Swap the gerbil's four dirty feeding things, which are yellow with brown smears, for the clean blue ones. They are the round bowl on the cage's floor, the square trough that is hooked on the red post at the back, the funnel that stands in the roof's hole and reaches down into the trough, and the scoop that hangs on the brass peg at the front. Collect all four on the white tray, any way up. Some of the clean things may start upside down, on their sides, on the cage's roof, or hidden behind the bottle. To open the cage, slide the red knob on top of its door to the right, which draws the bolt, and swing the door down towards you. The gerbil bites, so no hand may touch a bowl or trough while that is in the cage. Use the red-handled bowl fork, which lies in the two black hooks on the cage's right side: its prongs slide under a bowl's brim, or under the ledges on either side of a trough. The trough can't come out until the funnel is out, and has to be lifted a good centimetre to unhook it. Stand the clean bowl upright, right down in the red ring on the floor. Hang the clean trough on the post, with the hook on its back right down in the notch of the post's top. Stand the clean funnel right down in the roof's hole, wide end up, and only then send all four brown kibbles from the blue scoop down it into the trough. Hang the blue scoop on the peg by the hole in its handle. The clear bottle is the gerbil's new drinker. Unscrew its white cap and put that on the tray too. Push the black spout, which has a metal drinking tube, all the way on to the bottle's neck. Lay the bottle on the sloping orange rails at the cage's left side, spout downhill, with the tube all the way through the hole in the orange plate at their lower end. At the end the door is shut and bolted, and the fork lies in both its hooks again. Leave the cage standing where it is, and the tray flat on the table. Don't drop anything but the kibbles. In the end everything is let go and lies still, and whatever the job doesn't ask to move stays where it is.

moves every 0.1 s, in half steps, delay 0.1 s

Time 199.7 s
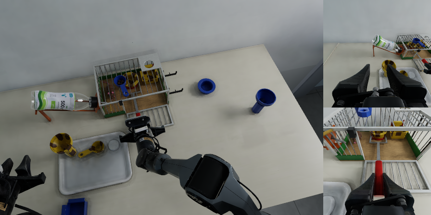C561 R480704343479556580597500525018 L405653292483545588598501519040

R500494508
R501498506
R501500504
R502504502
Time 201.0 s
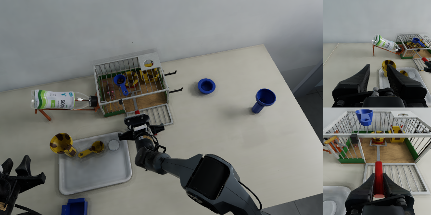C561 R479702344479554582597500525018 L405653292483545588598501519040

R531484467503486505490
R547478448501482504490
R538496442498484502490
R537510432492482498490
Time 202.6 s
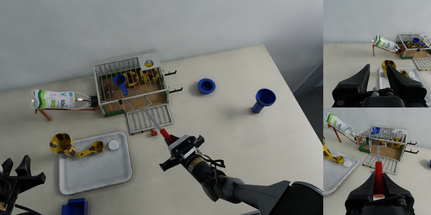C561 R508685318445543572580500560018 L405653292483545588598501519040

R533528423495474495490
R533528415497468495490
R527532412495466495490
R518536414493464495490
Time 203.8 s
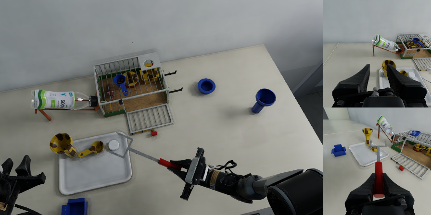C561 R506689298413536533534496594018 L405653292483545588598501519040

R433554477485462491490
R427556478485462491490
R423556479484462489490
R449554478484474487490
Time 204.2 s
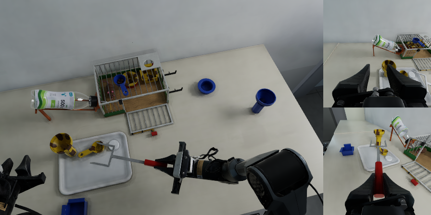C561 R494691299407534516515496599018 L405653292483545588598501519040

R450552482487478485490
R442554485488476488490
R447552490488480488490
R445550489490480488490
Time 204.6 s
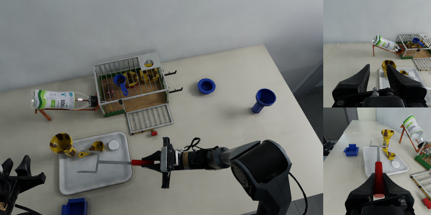C561 R484693301406534502501496600018 L405653292483545588598501519040

R449550490490482486490
R453550491492484486490
R461548491492488486490
R474546485490494488490
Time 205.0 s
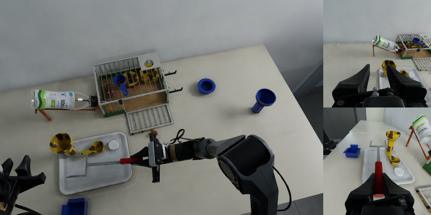C561 R474695304406534491488495599018 L405653292483545588598501519040

R487554481491498484490
R496562481493502482490
R497564481494502480490
R499560482493502482490
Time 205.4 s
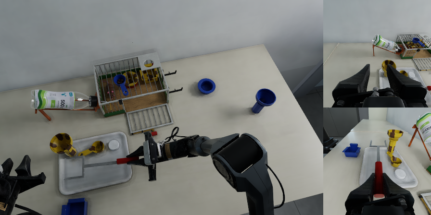C561 R472697304407536489486495599018 L405653292483545588598501519040

R501556482494502487490
R502556480494502489490
R500554480494502489490
R500550480492504490490
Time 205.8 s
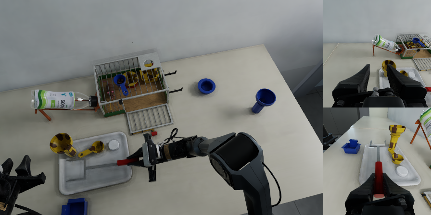C561 R472701304408538488485495599018 L405653292483545588598501519040

R500546480490504490490
R500542480490504490490
R500538480490502490490
R500534480492502490490
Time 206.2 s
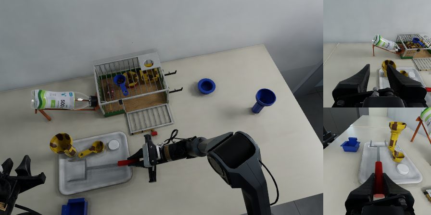C561 R472703304408538489486495599018 L405653292483545588598501519040

R500534480492502490490
R500534478492502490490
R502534478492502490490
R504530480492502490490
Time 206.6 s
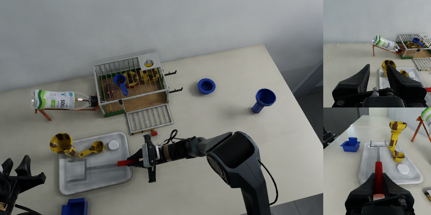C561 R471703303408538488485496599018 L405653292483545588598501519040

R504524489493504493490
R505516495497504495490
R502508498
hold
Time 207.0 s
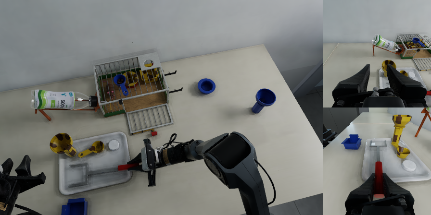C561 R472707301410541488486499599018 L405653292483545588598501519040

hold
hold
hold
R504498499 L500500500500500500540
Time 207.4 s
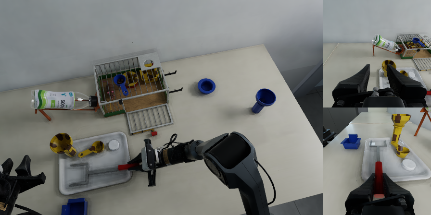C561 R472707301410541489487499599018 L405653292483545588598501519040

R511498498502496500490 L500500500500500500540
R521498498 L500500500500500500525
R532498502 L500500500500500500506
R540496504
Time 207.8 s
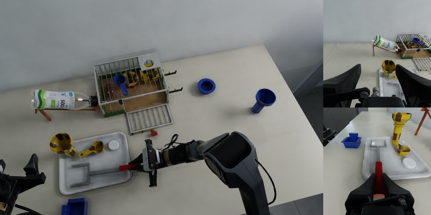C561 R474708301410542488487500599018 L405653292483545588598501519079

R542492502
R548490503502496502490
R553490502502494502490
R540490502504494503490
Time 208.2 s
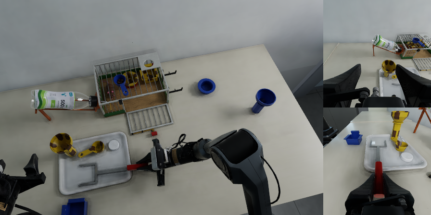C561 R481708301410542488487500599018 L405653292483545588598501519079

R536490503504496503490
R532490502
R532490504502500500490
R528488503
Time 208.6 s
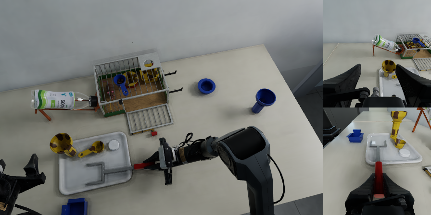C561 R486708302410542488486500599018 L405653292483545588598501519079

R524488503
R520490504
R518490503
R520490504
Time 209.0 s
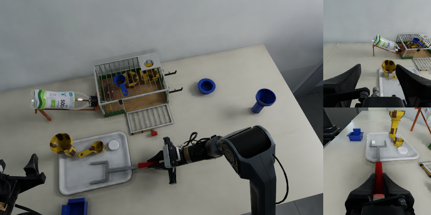C561 R490708303410542488487500599018 L405653292483545588598501519079

R520490504502500502490
R516490501
R508490500
R504490499
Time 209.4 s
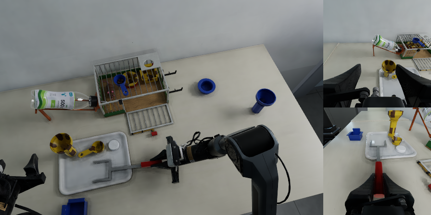C561 R492708304410542489488500599018 L405653292483545588598501519079

R504490499
R504490499
R504490499
R502492498
R500494498
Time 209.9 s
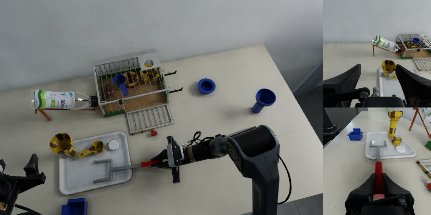C561 R492707304410542489488500599018 L405653292483545588598501519079

R500496500
hold
hold
hold
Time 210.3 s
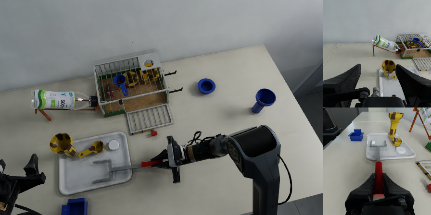C561 R493707304410541489487499599018 L405653292483545588598501519079

hold
R510494502500504500490 L508498514497502495500
R522490504502508500490 L517498526493504493500
R540484506502516500490 L532492547488506490495
R552480504502522500490 L545496562483508484500
R556478507502524500490 L548496566483508484500
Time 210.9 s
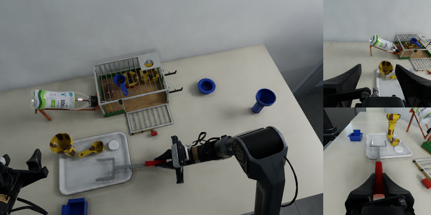C561 R497705304409542493492499600018 L408652297487549586599498517076

R555480509502526500490 L553502565480508486500
R557482511500528500490 L557504564480506486500
R557482509500530500490 L561506563480506486500
R539488508500522500490 L543506543487504491500
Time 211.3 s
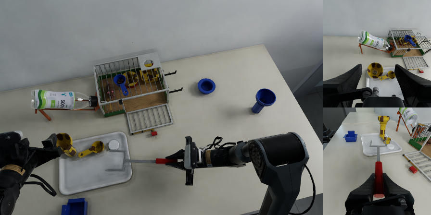C561 R507701304409542506506498600018 L417654308495560580599491513075

R539490508500520500490 L545510541487504493492
R543490508500522500490 L553514545485504493492
R551488508500528502490 L563516553481504492500
R537490507500520502490 L546510537487502495500
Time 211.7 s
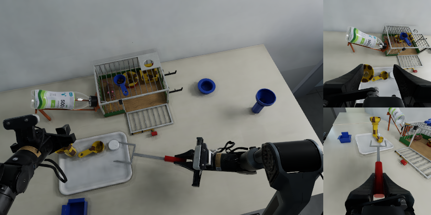C561 R514698305411542517518498598018 L425657316500567574598487512068

R535492509500522500490 L548514536487500495500
R539492509500524500490 L554518537486500497500
R547492509498528500490 L565522543485502495500
R535496507498520500490 L547516529488502498500
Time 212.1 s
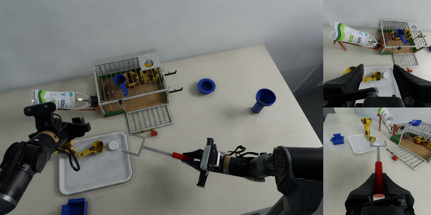C561 R521696306413541528530498595018 L434660323503573568598485512067

R533496508498520500490 L550518528488500498492
R539496511500524500490 L558524527486498497492
R544496513500528500490 L569528532486500499500
R533498510500522500490 L551522522490500500500
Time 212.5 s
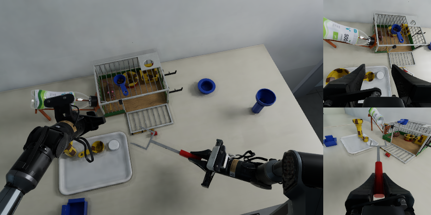C561 R527695307417541538542498591018 L443665328505578562598484513060

R531498510500522500490 L551524520490500500500
R535496511498524500490 L557528519487498502500
R542494516498528500490 L567534523487498502500
R530498512498522500490 L550524514489498502500
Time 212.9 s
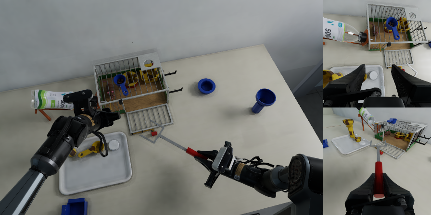C561 R532694308423541548552498585018 L453671332505582557598484515060

R530502512498522500490 L549526509491498502493
R534502513498526502490 L555530511491496502493
R542500516498530500490 L564538514489496504500
R530500514498524500490 L551528508491498504500
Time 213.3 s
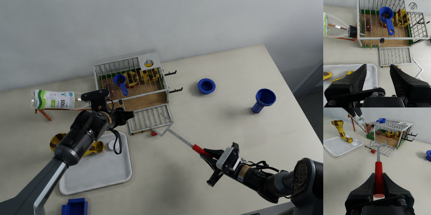C561 R538694310430541558563499578018 L462677335504586551598486517054

R530498516498524500490 L551530502491498504500
R533500519498526500490 L555534500493496505500
R539502520498530502490 L561540501491494504500
R530504514496524501490 L547530499493496505500
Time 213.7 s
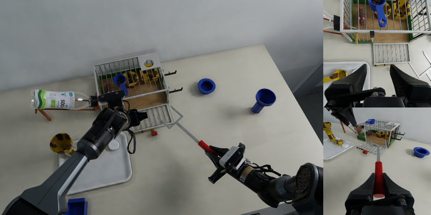C561 R542693312438541567573499569018 L472684336502589546598488519054

R530502516498524500490 L548532495493496507492
R533500519498526500490 L552536492495496507492
R537500521496530501490 L558542493495494507500
R526502515496522501490 L544532492495496505500
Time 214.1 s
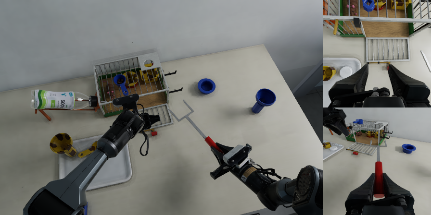C561 R548692315448541575582499557018 L480692335499591542597492521046

R522504514496522501490 L541530487495496505500
R520504514494520501490 L537528487497496507500
R520504514494522499490 L535526488497496507500
R520506512494520499490 L533524488497496506500
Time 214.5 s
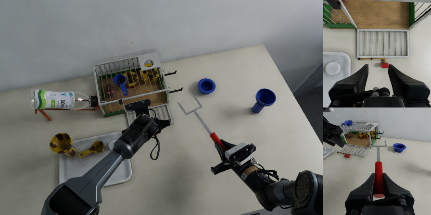C561 R551691318457541580588499548018 L488699333496592539597495523046

R517506509496516501490 L527518489499496506500
R514504513496514501490 L520512492
R510502512496514501490 L516506493
R510500514496514501490 L511504494499498504500
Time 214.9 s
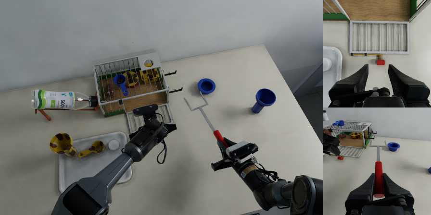C561 R553691319464542583592499540018 L492704331493593537597497524046

R509498516498514500490 L511502496
R509500516498512500490 L509500496
R505496517500508500490 L507496495
R499492518502506500490 L503494496
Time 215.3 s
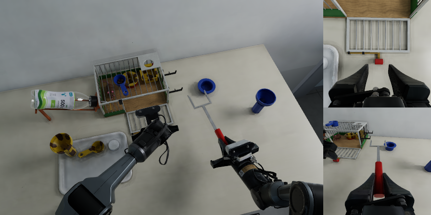C561 R554691321469543585594500534018 L494706331492593536597498524046

R497494514 L502492498
R500498510 L500490498
R502500509 L500490498
R500500508 L500490498
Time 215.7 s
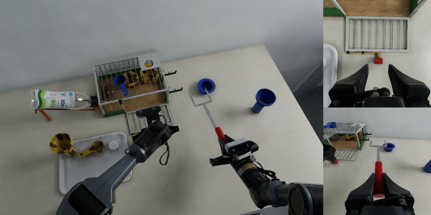C561 R554690322470542586594499533018 L494706331492593536597498525046

R500500508 L500490500
R500500508 L500492500
R501500506 L500494500
L500496500
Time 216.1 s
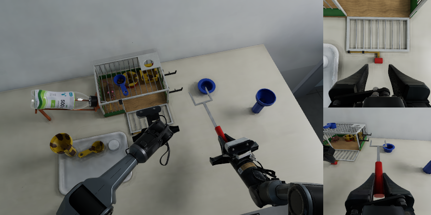C561 R554690322471542586594499533018 L494706330491593537597499525046

hold
hold
hold
hold
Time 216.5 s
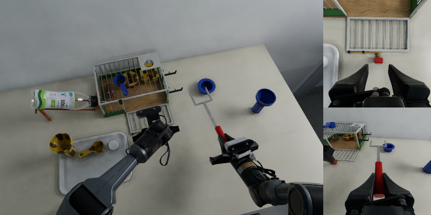C561 R554690323471542586595499533018 L494706331491593537597499525046

L500502502
L499508504
L500520510
L499534516
L498544520
L498550522
L496538520
L495528517
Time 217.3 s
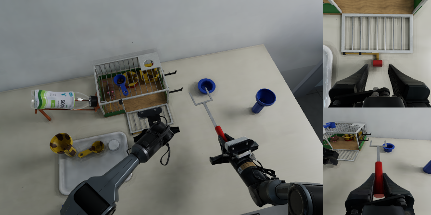C561 R554690323471542586595499533018 L494711332491593536597500525046

L497522516
L497516514
L498514512
L496510509
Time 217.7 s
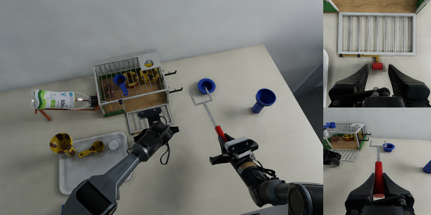C561 R554690323471542586595499533018 L494713333491593536597500525046

L496510509
L496510509502500500464
L497510507502500500464
L497508506500500500478
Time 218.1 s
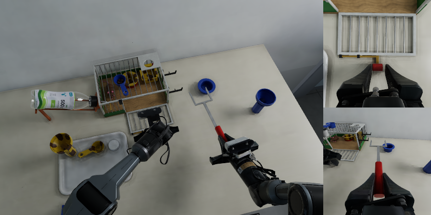C561 R554690323471542586595499533018 L494714333491593537597500525027

L499506504500500500488
L499506504500500500488
L497506504500500500488
L500504502
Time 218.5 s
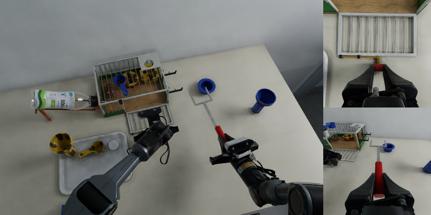C561 R554690323471542586595499533018 L494714334491593537597500525022

L500504500
L503504494
L504504489
L507504485
L508504479
L508504479
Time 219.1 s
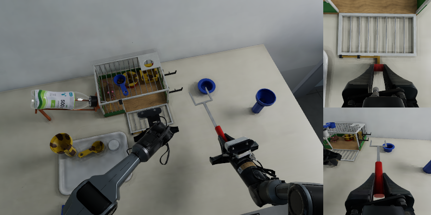C561 R554690323471542586595499533018 L494714334491592538597500525022

L509504475
L510504469
L510504469
L512504470
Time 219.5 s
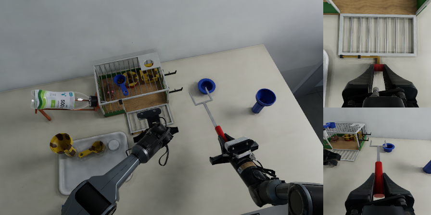C561 R554690323471542586595499533018 L494714333491591539597499525022

L512502470
L514504470
L514504470494500499490
L514502470494500499490
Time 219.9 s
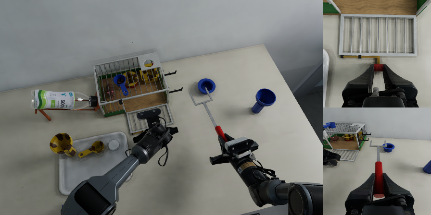C561 R554690323471542586595499533018 L493714333490591540597499525022

L514504470494500499490
L513502474494500499490
L513502474494500501490
L512502478
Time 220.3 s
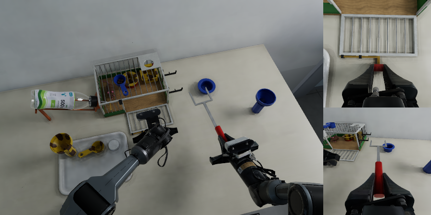C561 R554690323471542586595499533018 L493714333490591540597499525022

L514502480
L512502482
L509502485
L507502487
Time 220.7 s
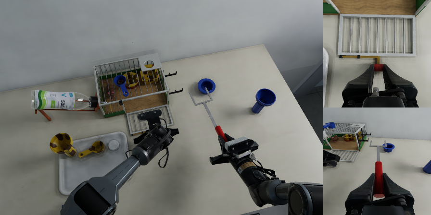C561 R554690323471542586595499533018 L494714332491591540597499524022

L504502489
L504502491
L503502493
L503500494
